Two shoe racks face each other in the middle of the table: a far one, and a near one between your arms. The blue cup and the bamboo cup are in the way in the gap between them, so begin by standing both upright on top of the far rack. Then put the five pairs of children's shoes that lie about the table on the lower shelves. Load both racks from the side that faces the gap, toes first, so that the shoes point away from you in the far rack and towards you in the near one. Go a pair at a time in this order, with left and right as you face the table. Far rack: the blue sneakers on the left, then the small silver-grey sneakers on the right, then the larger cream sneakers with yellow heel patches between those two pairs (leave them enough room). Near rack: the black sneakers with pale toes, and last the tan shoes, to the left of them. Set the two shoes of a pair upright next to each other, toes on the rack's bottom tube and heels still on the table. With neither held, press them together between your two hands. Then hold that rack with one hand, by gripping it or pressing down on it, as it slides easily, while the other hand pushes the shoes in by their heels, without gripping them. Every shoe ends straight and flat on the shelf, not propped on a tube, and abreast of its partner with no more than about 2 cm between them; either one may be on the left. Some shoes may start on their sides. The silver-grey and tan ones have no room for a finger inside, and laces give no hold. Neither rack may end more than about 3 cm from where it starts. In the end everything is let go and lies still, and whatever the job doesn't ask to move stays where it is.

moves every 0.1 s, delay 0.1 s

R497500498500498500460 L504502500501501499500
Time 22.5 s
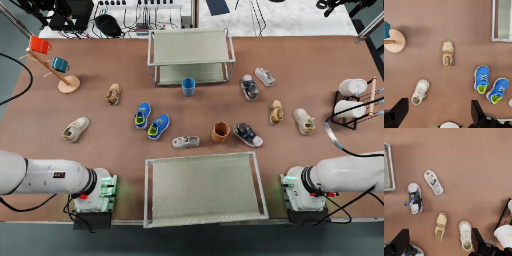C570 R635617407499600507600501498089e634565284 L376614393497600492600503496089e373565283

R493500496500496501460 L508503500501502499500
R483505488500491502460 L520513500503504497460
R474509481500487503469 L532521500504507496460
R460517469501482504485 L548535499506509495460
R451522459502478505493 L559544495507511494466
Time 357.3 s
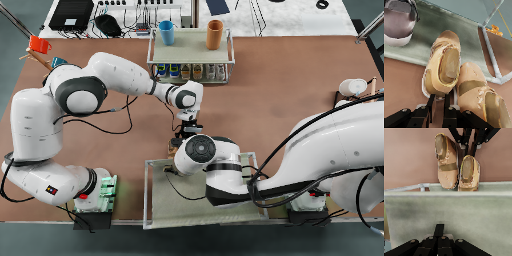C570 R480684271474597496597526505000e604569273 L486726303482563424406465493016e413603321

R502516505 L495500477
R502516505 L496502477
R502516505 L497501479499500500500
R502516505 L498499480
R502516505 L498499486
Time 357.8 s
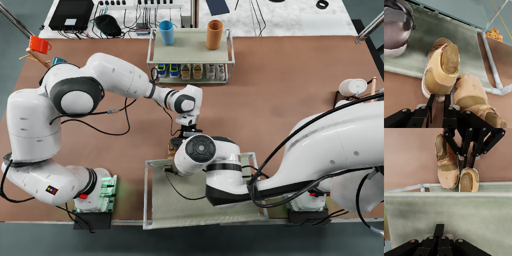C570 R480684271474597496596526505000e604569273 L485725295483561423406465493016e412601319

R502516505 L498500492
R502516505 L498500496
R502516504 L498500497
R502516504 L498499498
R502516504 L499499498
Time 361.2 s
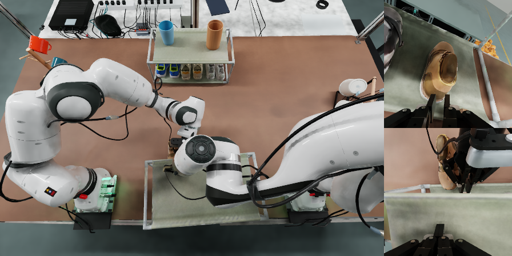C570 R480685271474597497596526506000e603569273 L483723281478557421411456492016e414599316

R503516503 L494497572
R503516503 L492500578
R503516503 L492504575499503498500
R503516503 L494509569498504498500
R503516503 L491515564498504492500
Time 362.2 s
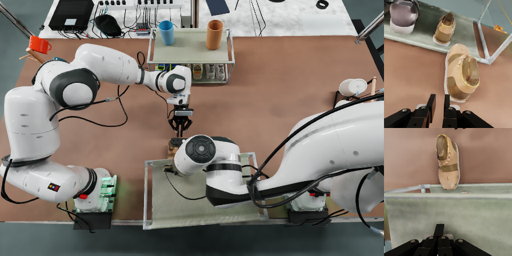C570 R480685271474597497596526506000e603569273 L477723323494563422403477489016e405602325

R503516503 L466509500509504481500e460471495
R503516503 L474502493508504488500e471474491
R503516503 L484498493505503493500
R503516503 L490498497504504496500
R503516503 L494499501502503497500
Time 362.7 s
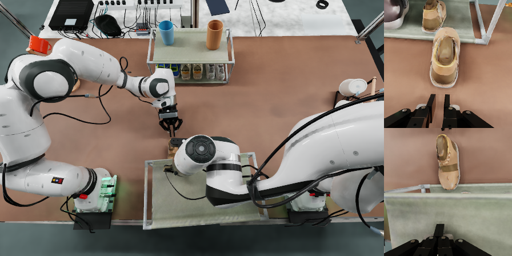C570 R480685271474597497596526506000e603569273 L468727323506569428401497489016e393595325

R503516503 L496500503502503497500
R503516503 L497501504501503497500
R503516503 L497501504501503497500
R503516503 L497501504501502498500
R503516503 L497501504
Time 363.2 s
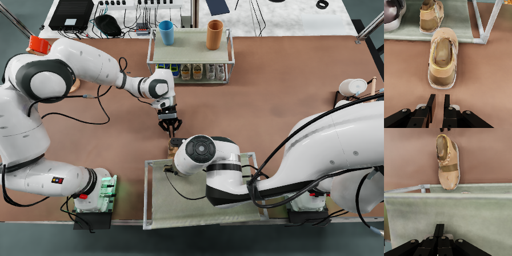C570 R480685271474597497596526506000e603569273 L468727323506569428400499491016e393594324

R503516503 L497501503
R503516503 L498501501
R503516503 L498501500
R503516503
R503516503
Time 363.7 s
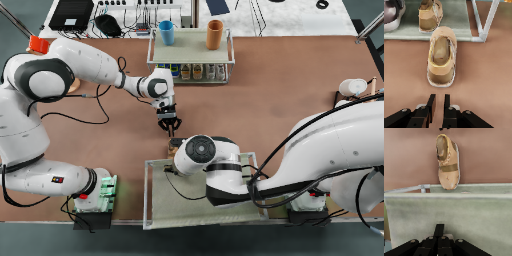C570 R480685271474597497596526506000e603569273 L467727323506570428400500492016e392594324

R503516503
R503516503
R503516503
R503516503 L501502497
R503516503 L502505494
R503516503 L503508490
R503516503 L504511486
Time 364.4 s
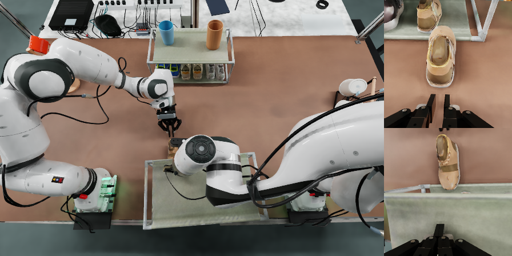C570 R480685271474597497596526506000e603569273 L467728323506570429400500492016e392594324

R503516503 L504510483
R503516503 L505508480
R503516503 L506505479
R503516503 L506502478
R503516503 L506499478498499501500
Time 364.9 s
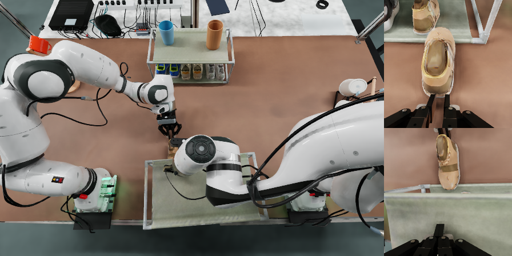C570 R480685271474597497596526506000e603569273 L467730317505570429400501493016e392594324

R503516503 L505496476498499501500
R503516503 L504494474497498501500
R503516503 L505493473497498502500
R503516503 L505492474497497502500
R503516503 L505491476497496501500
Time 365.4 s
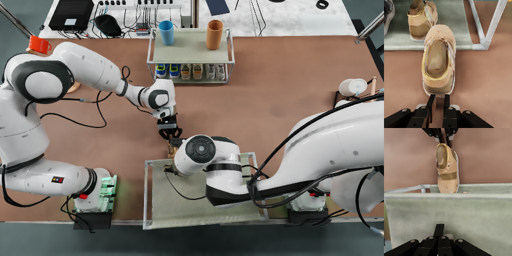C570 R480684271474597497596526506000e603569273 L468730311504570429400501496016e393593323

R503516503 L505492482497496501500
R503516503 L504493487497496501500
R503516503 L505493491498496501500
R503516503 L506493493498496501500
R503516503 L506493493498496501500
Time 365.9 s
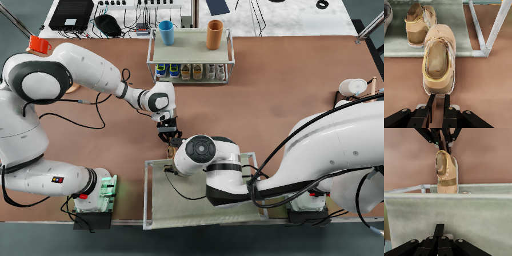C570 R480685271474596497596526506000e603569273 L468730307504570428400501496016e393592322

R503516503 L506493493498496501500
R503516503 L505495494498497501500
R503516503 L503496496
R503516503 L502498498
R503516503
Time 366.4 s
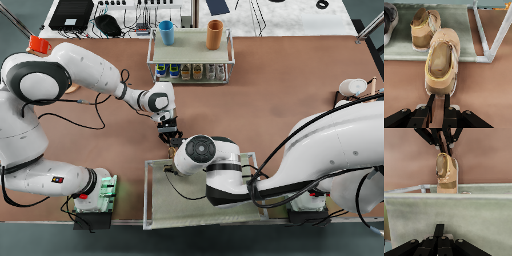C570 R480685271474596497596526506000e603569273 L469728305506568427400500492016e393591321

R503516503
R503516503
R503516503
R503516503
R503516503
R503516503
R503516503
R503516503
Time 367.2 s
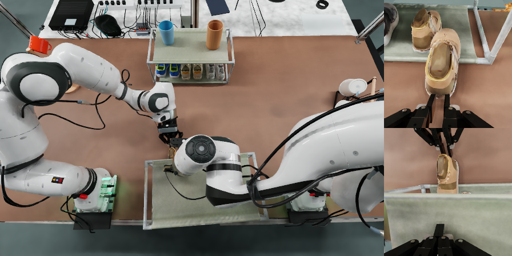C570 R480685271474596497596526506000e603569273 L469728305506568427400500492016e393591321

R503516503
R503516503
R503516503
R503516503 L501499498
R503516503 L501499495
R503516503 L501496490
R503516503 L501493486
R503516503 L500491482499500500500
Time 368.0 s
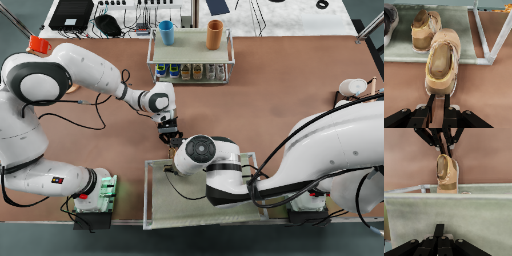C570 R480685271474596497596526506000e603569273 L470728304505568427400499492016e393591321

R503516503 L498489479
R503516503 L497492477
R503516503 L496495476499500500500
R503516503 L495498475
R503516503 L494502475
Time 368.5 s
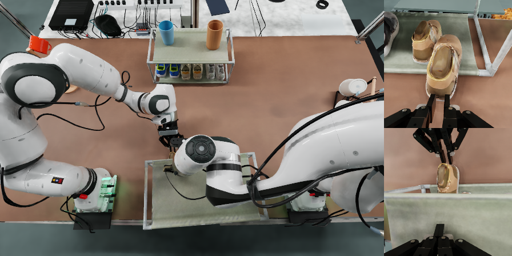C570 R480684271474596497596526506000e603569273 L470725299505566425400499492016e394589319

R504516503 L494504477
R504516503 L495505478500500499500
R504516503 L495504483
R504516503 L496504486
R504516503 L497503490
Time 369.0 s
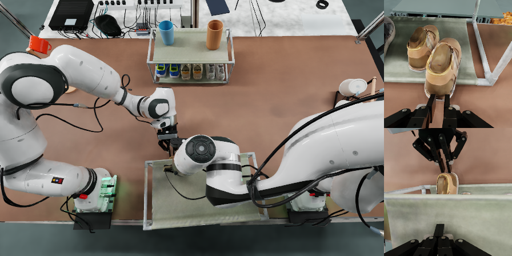C570 R479684271474596497596526506000e603569273 L469725293504565424400498492016e394588318

R504516503 L499503495
R504516503 L500502496
R504516503 L500502496
R504516503 L500502496
R504516503 L498501497
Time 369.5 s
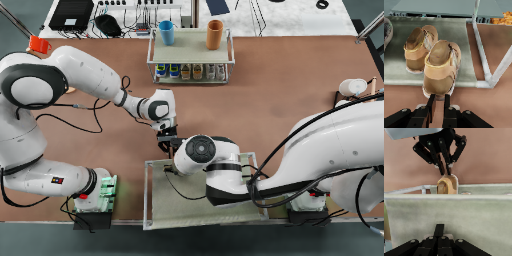C570 R479684271474596497596526506000e603569273 L469726292505565424400498492016e394588318

R504516503 L497500499
R504516503 L497500500
R504516503 L497500500
R504516503
R504516503
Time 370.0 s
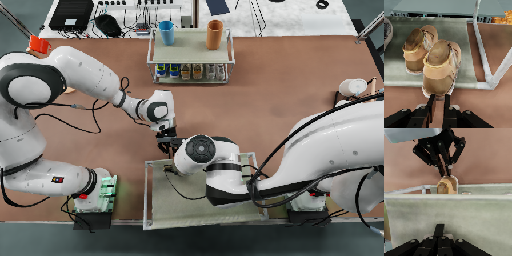C570 R479684271474596497596526506000e603569273 L469726291506566425400499492016e393588318

R504516503
R504516503
R504516503 L499500497
R504516503 L498501494
R504516503 L496501488
R504516503 L495501484499500500500
R504516503 L494501480
R504516503 L494500479
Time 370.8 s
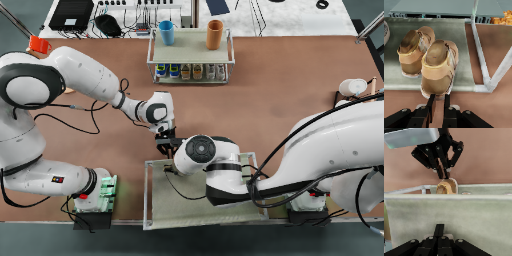C570 R479684271474596497596526506000e603569273 L468726289505565424400500492016e393587317

R504516503 L495499480499499500500
R504516503 L496498480
R504516503 L497498480498499500500
R504516503 L499497481
R504516503 L500496483
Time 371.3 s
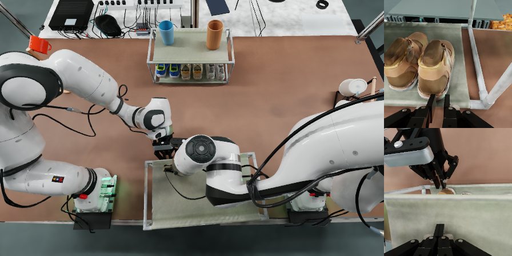C570 R479684271474596497596526506000e603569273 L465727281505564423400499492016e393586316

R504516503 L502496485
R504516503 L503496491
R504516503 L503496495
R504516503 L504496498
R504516503 L504496499
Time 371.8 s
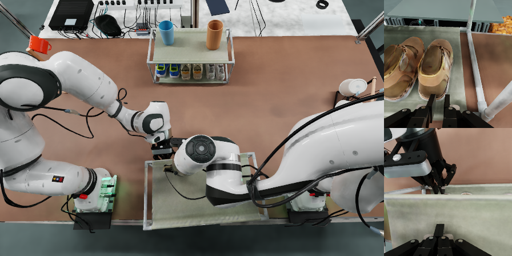C570 R479684271474596497596526506000e603569273 L464727277506564423400499492016e393586316

R504516503 L504494502
R504516503 L504493506
R504516503 L503490513
R504516503 L502488521
R504516503 L501488529
R504516503 L502490536
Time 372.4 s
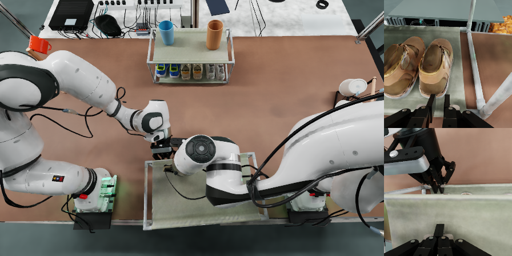C570 R479684271474596497596526506000e603569273 L464726279506564423400499491016e392585315

R504516503 L502493533
R504516503 L502496529
R504516503 L501499520
R504516503 L500500514500503501500
R504516503 L500500510500504501500
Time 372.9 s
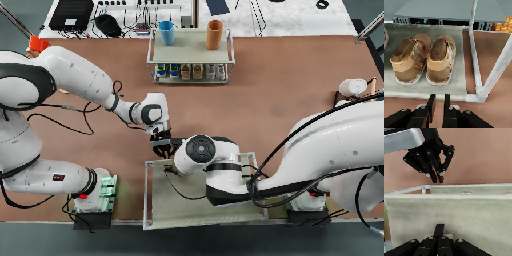C570 R479684271474596497596526506000e603569273 L464724286509563423401500489016e390584315

R504516503 L500501509500504501500
R504516503 L500501510500504501500
R504516503 L500501510500503501500
R504516503 L502501508
R504516503 L502502505
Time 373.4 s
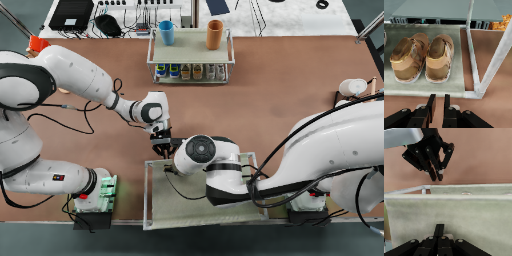C570 R479684271474596497596526506000e603569273 L464723288507564423400500491016e390584315

R504516503 L503503501
R504516503 L503503498
R504516503 L503503496
R504516503 L503503497
R504516503 L502502499
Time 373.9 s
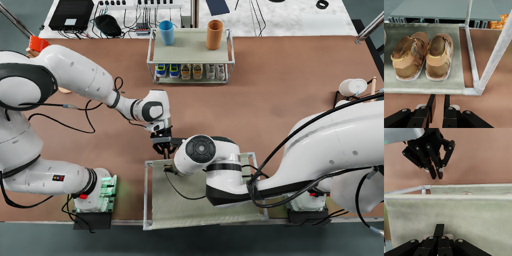C570 R479684271474596497596526506000e603569273 L464723289506564423400500492016e390585316

R504516503 L501502500
R504516503 L501501501
R504516503
R504516503
R504516503
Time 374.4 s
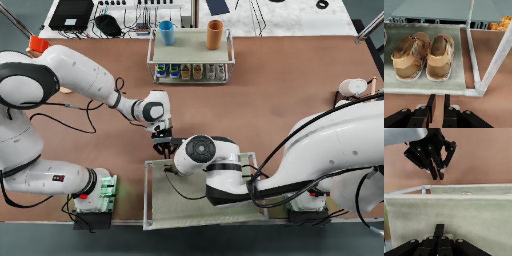C570 R479684271474596497596526506000e603569273 L464724289506563422400499492016e391586317

R504511502 L499498505
R504507501 L499496509
R505499500 L500492519501500500540
R505492500 L500487527500500500540
R504479503 L509486529500500500540
R504466507 L518486530500500500540
R505461511501499500540 L513490519499500500540
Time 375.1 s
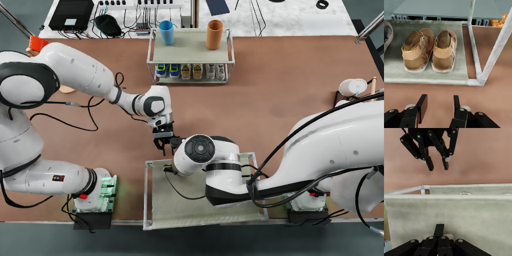C570 R480684272475597497597525505000e604569273 L466722296506564424400500491047e390586317

R508460513501498501540 L506494507498501500535
R521472504502498501540 L490494504498501500523
R533484493502498500540 L479492505498501500511
R532491485502498500540 L479489509
R528495483503498500540 L482487512
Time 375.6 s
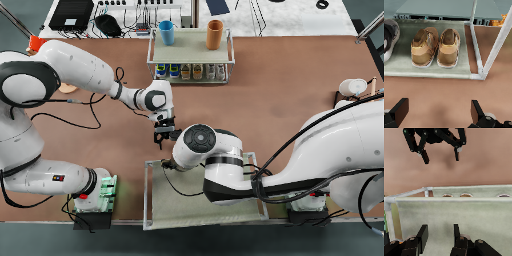C570 R481677274475597496597525504047e607568271 L467720301506564423400499491089e390586318

R510486493503498501535 L486487510
R494477504502498502523 L490488506
R489472509502499502510 L492489503500502498500
R489471511 L493490501500503498500
R494478508 L493491501500503498500
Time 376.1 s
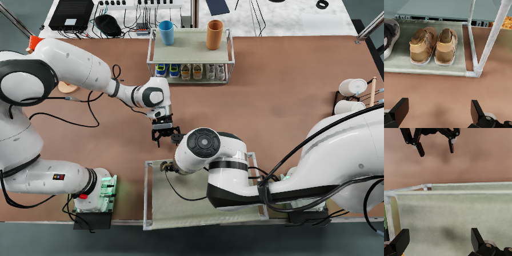C570 R481673272475597496597525505089e609567269 L465719304506563422401498490089e388586318

R498486505 L493492501
R500491503 L495494501
R501494502 L496496500
R501494502 L498499498
R501494502 L499501497
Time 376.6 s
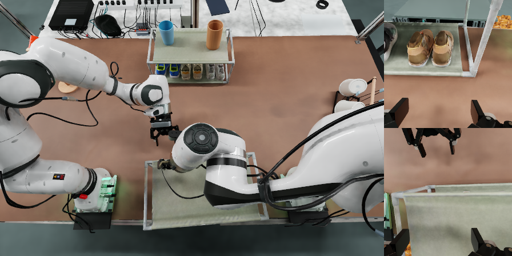C570 R480671273475597496597526505089e609567269 L463716305505563423400499493089e388585316

R501494502 L499502496
R502495502 L500502497
R502496502 L501501499
R503497501 L503501500
R503498501 L503500501
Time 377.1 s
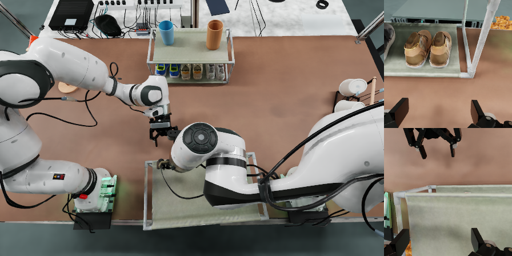C570 R480670273475597497596525507089e609567269 L462717304505563422400499493089e387584316

R503498501 L503500500
R503498501 L503500500
R503498501 L503500500
R503499501 L502500499
R502500501
R502501501
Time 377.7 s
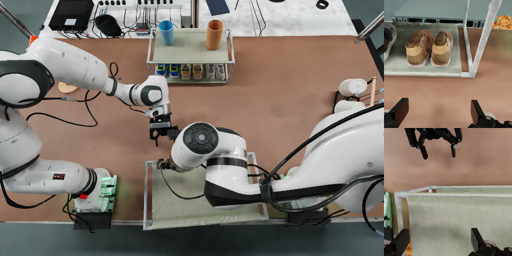C570 R480669273475597497596526507089e610567269 L463717304506563423400499492089e387584316

R502502500
R502502500
R502502500
hold
hold
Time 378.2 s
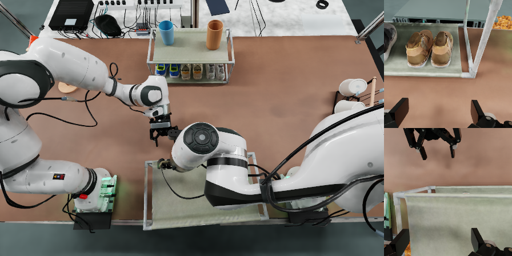C570 R481669274475597498597525507089e610566269 L463717304506563423400500492089e387584316

hold
hold
hold
hold
hold
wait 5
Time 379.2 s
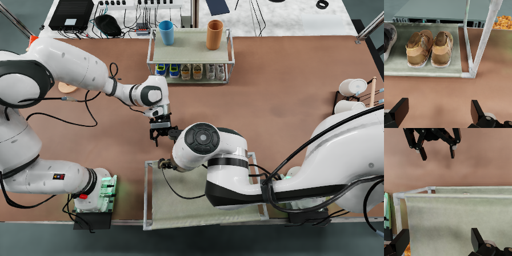C570 R481669274475597498596525507089e610566269 L463717304506563423400500492089e387584316

hold
hold
hold
hold
hold
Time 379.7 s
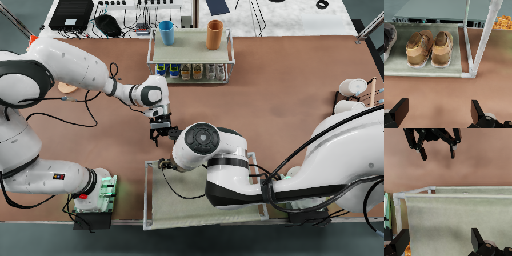C570 R481669274475597498596525507089e610566269 L463717304506563423400500492089e387584316

done
